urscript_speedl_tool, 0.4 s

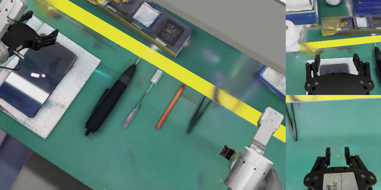R 227 1098 94, 14 97 22, 85 -1 -52, 29. L -237 1004 389, 48 60 64, 80 -1 -60, 70. Camera 1207, 0 98 22, 100 0 0

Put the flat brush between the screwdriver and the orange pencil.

halt
